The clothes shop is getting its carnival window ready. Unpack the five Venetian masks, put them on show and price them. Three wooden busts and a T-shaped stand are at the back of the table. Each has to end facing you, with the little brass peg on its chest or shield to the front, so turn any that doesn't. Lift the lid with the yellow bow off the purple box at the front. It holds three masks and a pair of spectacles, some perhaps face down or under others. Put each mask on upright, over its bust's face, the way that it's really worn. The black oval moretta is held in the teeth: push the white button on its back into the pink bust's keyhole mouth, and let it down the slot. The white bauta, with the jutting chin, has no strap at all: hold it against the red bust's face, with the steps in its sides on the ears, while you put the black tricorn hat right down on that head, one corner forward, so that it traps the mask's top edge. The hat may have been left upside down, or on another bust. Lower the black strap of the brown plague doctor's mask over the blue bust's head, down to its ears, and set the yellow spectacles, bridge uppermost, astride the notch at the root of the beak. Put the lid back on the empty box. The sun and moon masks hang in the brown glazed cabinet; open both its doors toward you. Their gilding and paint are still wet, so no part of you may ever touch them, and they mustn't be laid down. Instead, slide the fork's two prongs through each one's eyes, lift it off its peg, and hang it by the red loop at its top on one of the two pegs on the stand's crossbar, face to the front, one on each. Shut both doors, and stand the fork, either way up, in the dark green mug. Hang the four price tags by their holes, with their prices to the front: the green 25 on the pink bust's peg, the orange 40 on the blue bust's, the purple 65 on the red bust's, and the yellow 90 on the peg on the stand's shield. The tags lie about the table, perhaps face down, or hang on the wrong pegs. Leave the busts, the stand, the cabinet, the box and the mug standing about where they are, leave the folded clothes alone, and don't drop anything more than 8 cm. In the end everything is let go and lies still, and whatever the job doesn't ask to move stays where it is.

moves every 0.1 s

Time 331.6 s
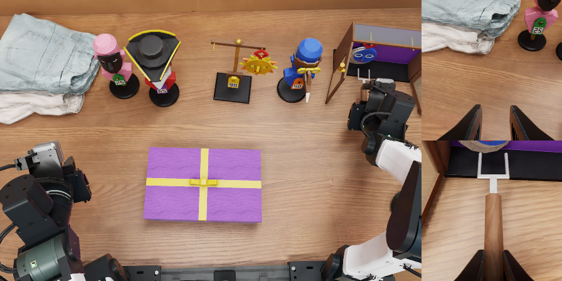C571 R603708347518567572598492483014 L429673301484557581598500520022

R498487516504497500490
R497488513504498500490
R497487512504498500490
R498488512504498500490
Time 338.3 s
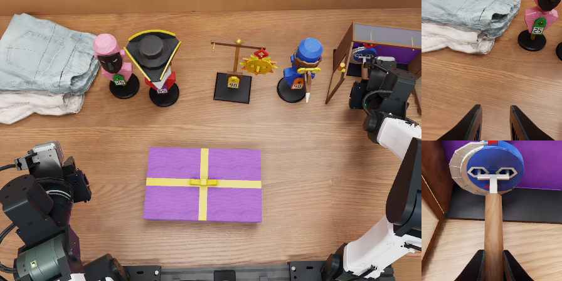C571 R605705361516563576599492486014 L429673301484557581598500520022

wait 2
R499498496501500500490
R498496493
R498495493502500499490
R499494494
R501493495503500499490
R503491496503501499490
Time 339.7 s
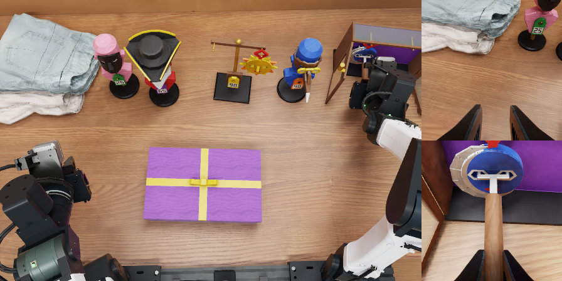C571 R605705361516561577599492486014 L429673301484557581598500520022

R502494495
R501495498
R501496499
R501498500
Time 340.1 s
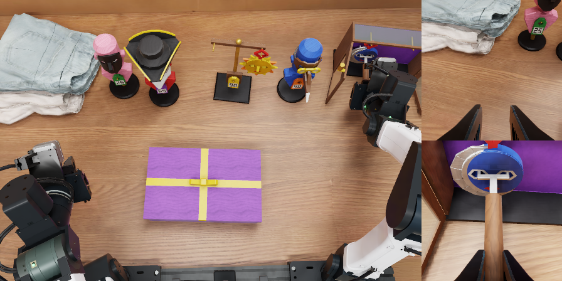C571 R604703360516560578599491486014 L429673301484557581598500520022

hold
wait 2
R499499497
R498499493
R497500490501499501490
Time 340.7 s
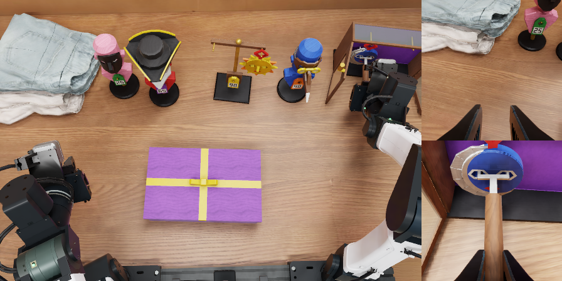C571 R604703359516560578599491486014 L429673301484557581598500520022

R497501489
R497504490504499502490
R498506490506498503490
R497508490506498504490
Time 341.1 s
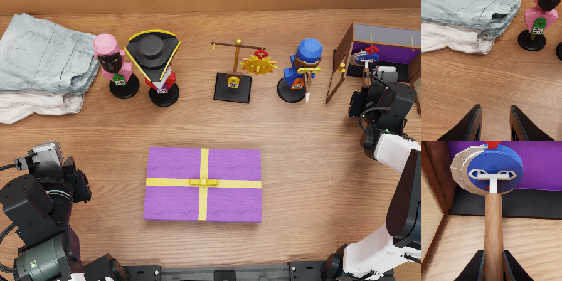C571 R604703356517556581599492485014 L429673301484557581598500520022

R496508491506497505490
R495508493505497505490
R495510493504497505490
R495513493504497505490
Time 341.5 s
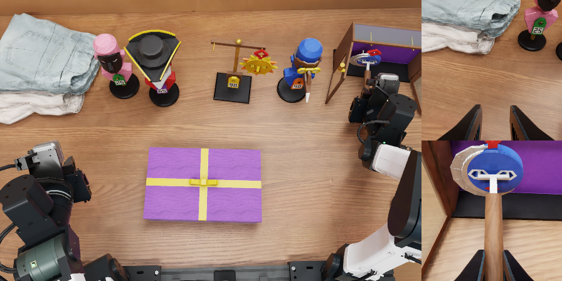C571 R604702354515546587599495485014 L429673301484557581598500520022

R495515493502497505490
R496518494499497504490
R496519495496497504490
R497517497496497503490
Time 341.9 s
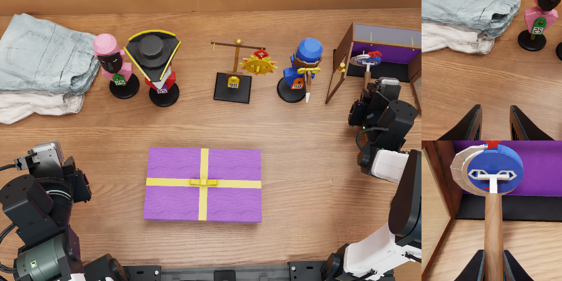C571 R603702353514543589599497486014 L429673301484557581598500520022

R497516498497498503490
R497516498496498503490
R497516498496498503490
R498512498497499502490
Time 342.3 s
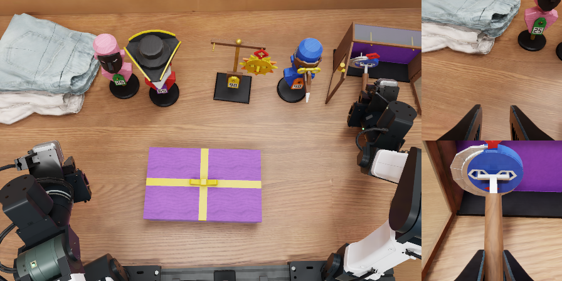C571 R603705352512545589599499487014 L429673301484557581598500520022

R499508499
R499504499
R499503499
hold
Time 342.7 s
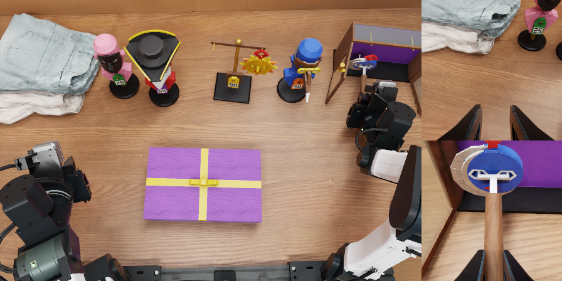C571 R602706352511546588599499488014 L429673301484557581598500520022

hold
R499496488504500499490
R497491477508500498490
R497485467507499497490
R497475465506499497490
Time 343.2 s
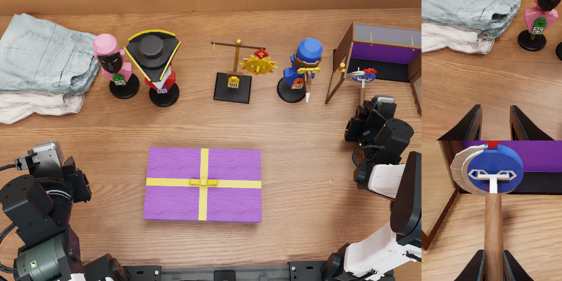C571 R601708342512544589599500487014 L429673301484557581598500520022

R498470476507498496490
R498469476506498496490
R497472471503498497490
R497473474503498497490
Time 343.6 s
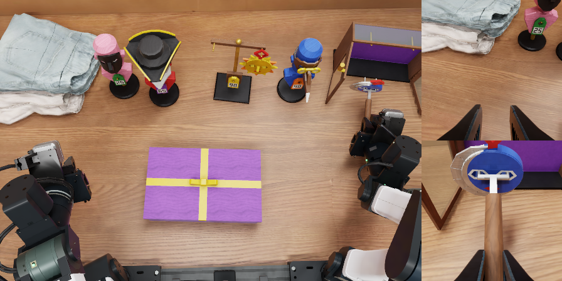C571 R601701332512543589599501486014 L429673301484557581598500520022

R496466473504498496490
R494467466503498497490
R486465467503498497490
R478463474503498497490
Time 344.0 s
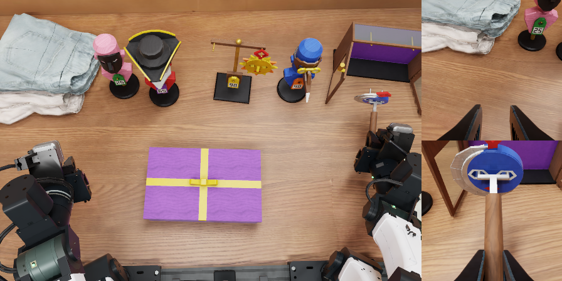C571 R598693320512545588599502486014 L429673301484557581598500520022

R478470482502498497490
R475473488502500497490
R471476492500502498490
R469472493500503499490
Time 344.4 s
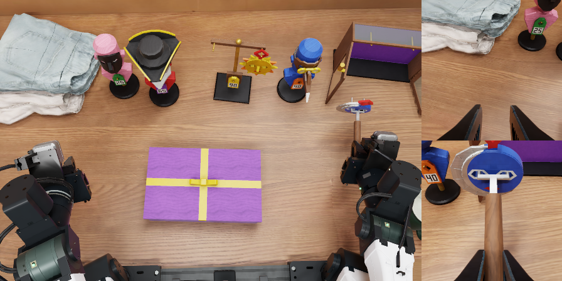C571 R585691313506551586600503492014 L429673301484557581598500520022

R472466497503506499490
R474460501505508498490
R473461501505509499490
R489466502506510499490
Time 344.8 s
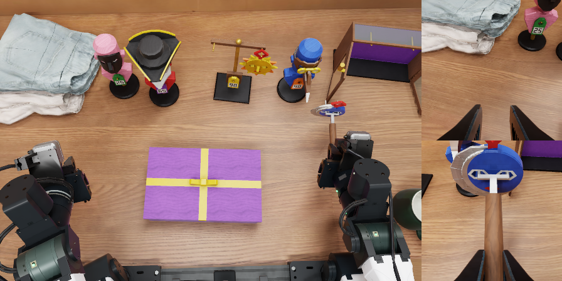C571 R571686311503555584600502495014 L429673301484557581598500520022

R489469504507511500490
R481470504506510500490
R469470505505508500490
R484472506507510501490
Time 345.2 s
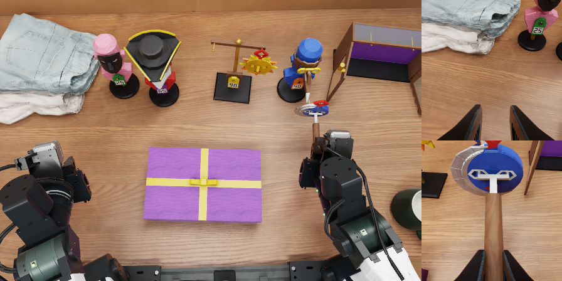C571 R560684311504557582600501494014 L429673301484557581598500520022

R485473508508511501490
R479474509508510501490
R468473511508507501490
R481475509508508502490
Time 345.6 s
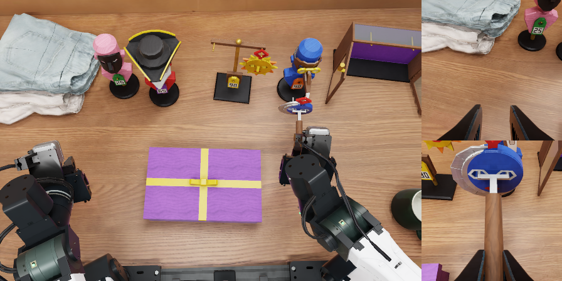C571 R551684312506557582600500492014 L429673301484557581598500520022

R481477511509508502490
R474476514510507502490
R464477516510505502490
R476477513510506502490
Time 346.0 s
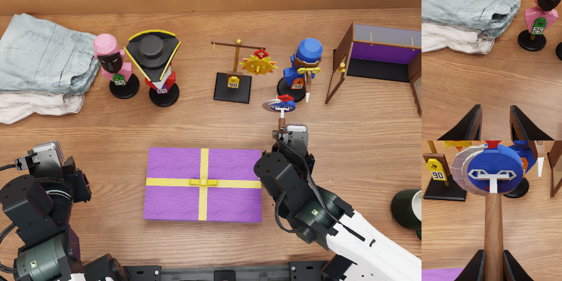C571 R541684314508556582600498491014 L429673301484557581598500520022

R475477515511506503490
R470478518511505502490
R461480521511504502490
R474480515510504502490
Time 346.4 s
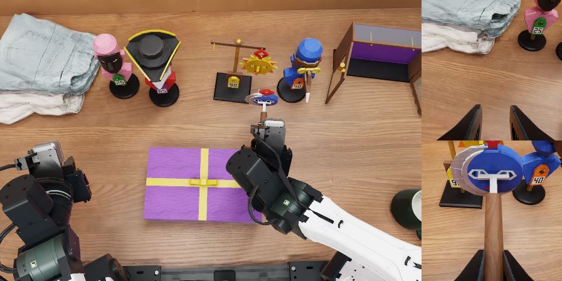C571 R532685318509554584600498490014 L429673301484557581598500520022

R474480515510504502490
R469480517511504502490
R459482520511503501490
R473482514509503501490
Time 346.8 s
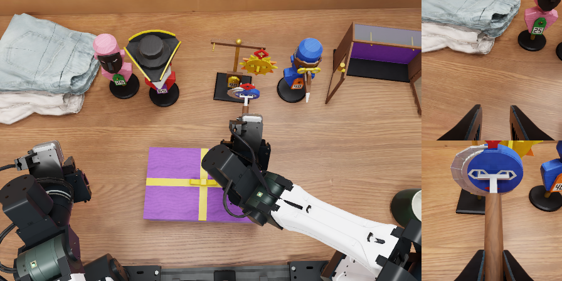C571 R521686322509551586600498491014 L429673301484557581598500520022

R473481514509503501490
R468480517510504502490
R459482519511503502490
R471483514510503502490
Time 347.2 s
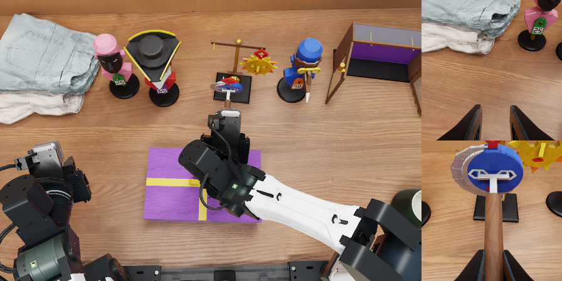C571 R511687327509548587600498491014 L429673301484557581598500520022

R478482514508503501490
R481481517507503501490
R480482518506503501490
R484484516505503501490
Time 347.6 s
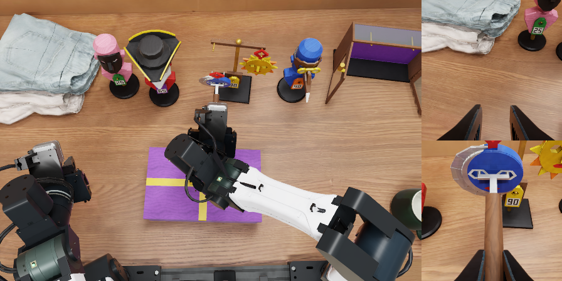C571 R505687331509546588600498490014 L429673301484557581598500520022

R489483512505503501490
R494484512504502501490
R496484512503502501490
R496485513502502500490
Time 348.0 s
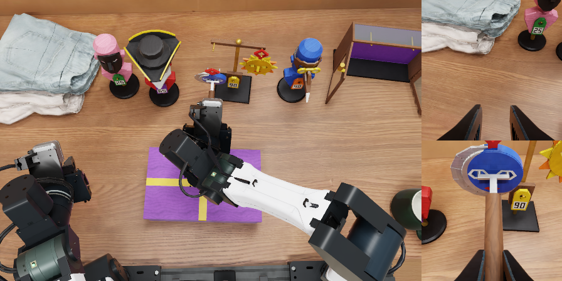C571 R503687333509547588600499490014 L429673301484557581598500520022

R496486514
R496486514502501501490
R497487514
R497486512
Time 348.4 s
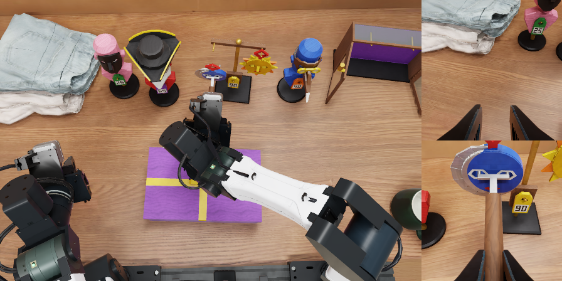C571 R503687335510548587599499490014 L429673301484557581598500520022

R497486509
R496486507
R496485507503501500490
R496485507503501500490
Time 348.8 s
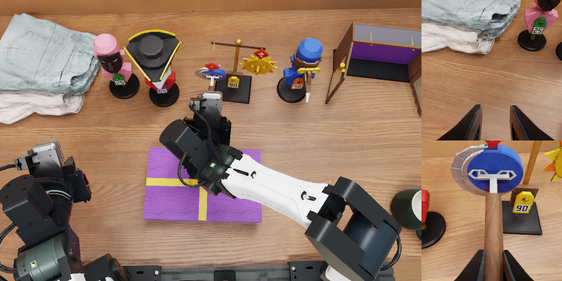C571 R503687336509549587599499490014 L429673301484557581598500520022

R497485507503501500490
R499488505503501500490
R501493503
R502495502
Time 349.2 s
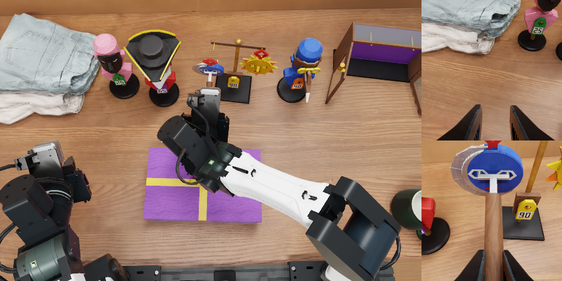C571 R502685337509548587600500490014 L429673301484557581598500520022

R501495501
R501497501
hold
hold
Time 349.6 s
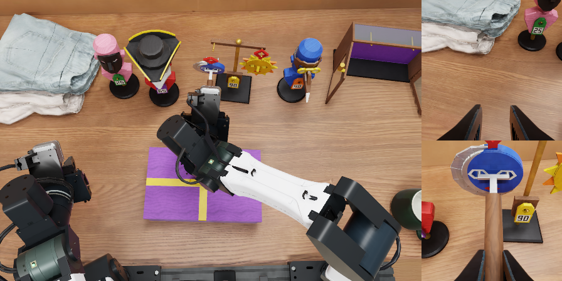C571 R502684338510547588599500489014 L429673301484557581598500520022

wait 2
R501500502500501500490
R501499505501502500490
R501499508
R501501506500502500490
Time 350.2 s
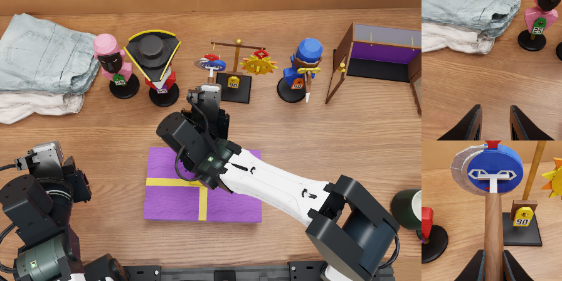C571 R502683339511546588599500488014 L429673301484557581598500520022

R501502504
R500502501
R500503500
R500503500
R500503500
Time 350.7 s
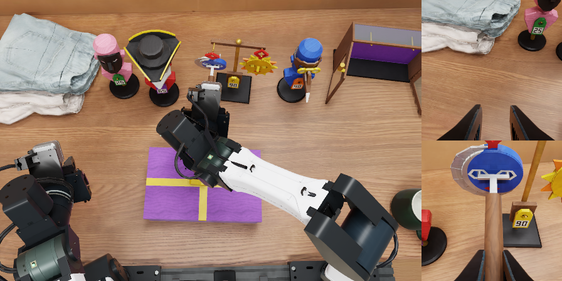C571 R502683340512546588599499487014 L429673301484557581598500520022

R500503500
hold
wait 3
R500501502499499500490
R500501505499498500490
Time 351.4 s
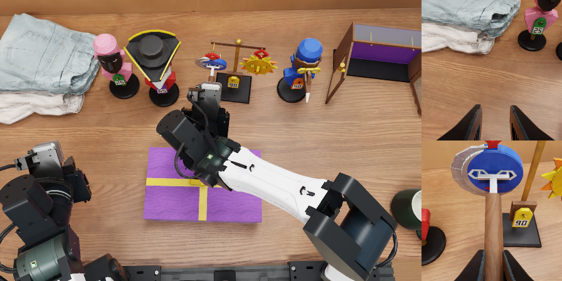C571 R503683340512546588599499487014 L429673301484557581598500520022

R500500508497498500490
R499499511496497500490
R497498511496497501490
R496499510496497501490
